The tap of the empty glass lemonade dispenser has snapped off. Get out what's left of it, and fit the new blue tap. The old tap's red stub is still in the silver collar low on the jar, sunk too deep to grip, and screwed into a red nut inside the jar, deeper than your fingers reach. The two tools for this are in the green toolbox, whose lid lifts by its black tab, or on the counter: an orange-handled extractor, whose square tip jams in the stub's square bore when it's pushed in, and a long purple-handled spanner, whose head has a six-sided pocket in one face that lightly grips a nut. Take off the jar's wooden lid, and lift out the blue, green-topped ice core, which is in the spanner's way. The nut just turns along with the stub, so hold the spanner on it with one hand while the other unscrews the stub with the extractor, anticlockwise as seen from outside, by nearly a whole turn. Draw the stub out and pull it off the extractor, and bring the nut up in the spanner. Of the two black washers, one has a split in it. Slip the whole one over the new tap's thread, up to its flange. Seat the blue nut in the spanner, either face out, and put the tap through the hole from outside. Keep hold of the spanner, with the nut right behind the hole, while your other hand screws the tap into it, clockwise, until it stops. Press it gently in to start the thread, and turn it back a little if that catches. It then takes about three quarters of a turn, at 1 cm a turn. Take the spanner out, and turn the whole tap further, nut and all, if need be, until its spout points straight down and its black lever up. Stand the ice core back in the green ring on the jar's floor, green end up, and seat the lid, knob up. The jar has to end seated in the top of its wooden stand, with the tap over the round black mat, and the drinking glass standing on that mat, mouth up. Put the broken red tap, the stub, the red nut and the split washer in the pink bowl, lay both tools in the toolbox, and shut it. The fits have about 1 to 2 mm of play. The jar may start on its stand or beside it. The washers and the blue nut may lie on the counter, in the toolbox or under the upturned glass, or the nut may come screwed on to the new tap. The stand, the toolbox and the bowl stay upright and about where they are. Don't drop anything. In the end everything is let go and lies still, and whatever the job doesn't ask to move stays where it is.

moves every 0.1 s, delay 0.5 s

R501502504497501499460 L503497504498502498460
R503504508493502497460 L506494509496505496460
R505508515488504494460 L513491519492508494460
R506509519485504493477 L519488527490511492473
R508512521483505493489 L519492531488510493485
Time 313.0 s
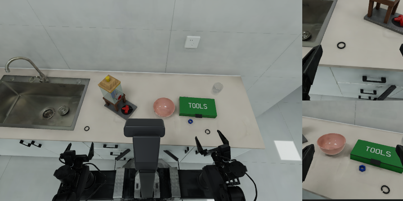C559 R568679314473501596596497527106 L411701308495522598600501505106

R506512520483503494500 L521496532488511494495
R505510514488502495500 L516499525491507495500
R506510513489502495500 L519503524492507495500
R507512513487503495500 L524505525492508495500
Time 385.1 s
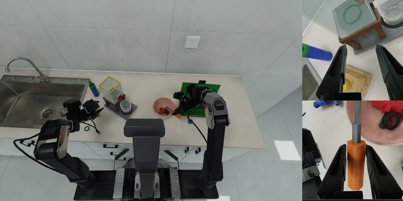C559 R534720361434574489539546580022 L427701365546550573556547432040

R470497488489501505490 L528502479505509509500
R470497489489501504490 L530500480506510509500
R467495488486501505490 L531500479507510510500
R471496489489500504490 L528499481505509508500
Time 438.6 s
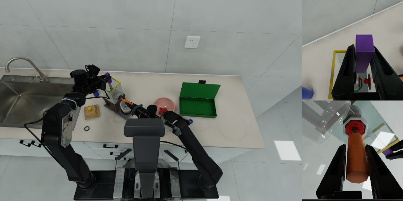C559 R462711377418493556464430439025 L442668394553535578583498444018

R527498489494501496500 L499469501
R527497488494500495500 L500469501
R533483493494500500495 L502467502
R540473496492500505495 L503466502
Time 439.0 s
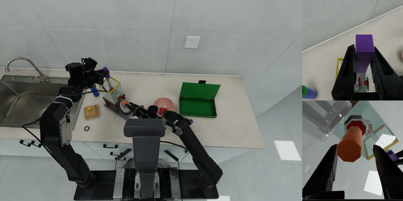C559 R464712375417497556462429440044 L442655394553533578583499444018

R539470507492501508500 L515470500505500499490
R533471516493501508500 L525478497509500498490
R525477517494501507500 L530486493508502497490
R515485526494501507500 L529496495507502496490
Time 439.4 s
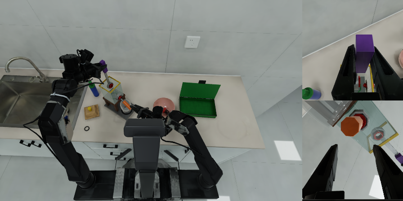C559 R474710370417506556459426447042 L441642394553534578583499444018

R507490534494501507500 L530506499508501496490
R504492537495501506500 L530511499507501496490
R500498537495500505500 L527519497505502496490
R496500539495500505500 L524523495505502495490
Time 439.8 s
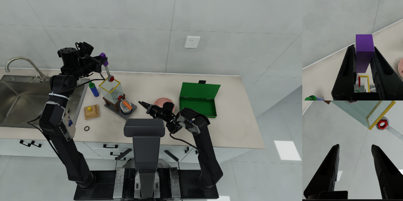C559 R487701373417503556467416456040 L447633393552526581584503445018

R496501538496500505500 L522523494505501495490
R498501523498500503500 L521530492504501496490
R500502510 L520532490504501496490
R500501502 L517530489503501495490
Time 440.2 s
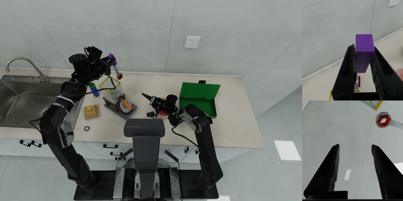C559 R489697384417500555475411463040 L456634393553515583584505445018

L515526492502501496490
L513521496502501497490
L511518498501501497490
L509515499
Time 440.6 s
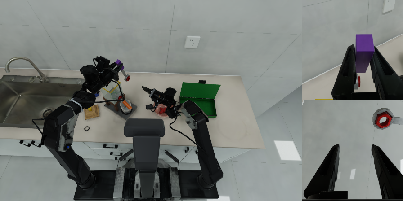C559 R488697395417498555480408467040 L463642392554505584584505445018

L508513499500501498490
L507509499
L507510499501500498490
L506510499
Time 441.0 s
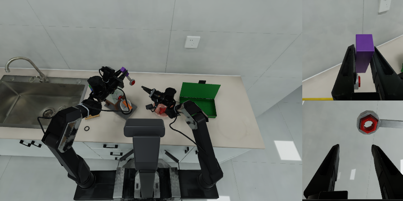C559 R487697395417498555480408467040 L468651389555499584584504445018

L507510498
L506509499500501499490
L504504499
L503503499
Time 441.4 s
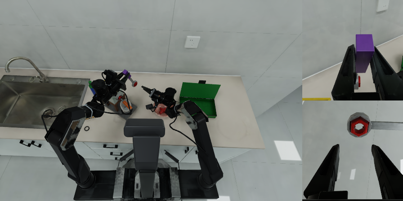C559 R488697395417498555480408467040 L470655389555496583584503445018

L502502499
L502501499
L502501499
L502501499
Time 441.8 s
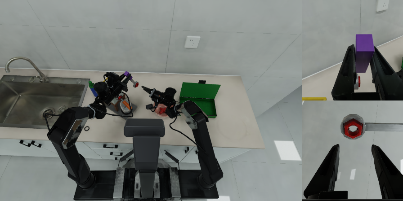C559 R488697395417498555480408467040 L471657389555495583584503445018

L502501499
hold
hold
hold
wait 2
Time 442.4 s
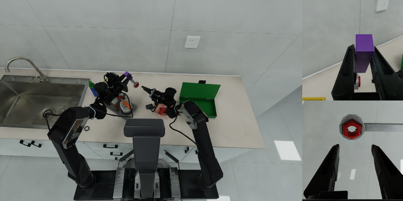C559 R488697395417498555480408467040 L472658388555495583583502445018

R492502503
R484504506499500500500
R480505508
R479504507498500501500
R482501506
R484500505
R490499502501499500461
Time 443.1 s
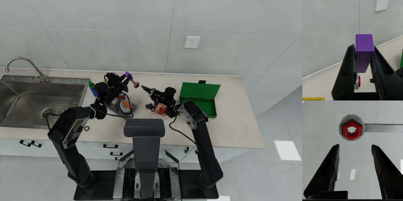C559 R487697396417498555480408467040 L472658388555495583583502445018

R495500500501499500461
R497500498500499500474
R498500498500500500474
R498500499500500499474
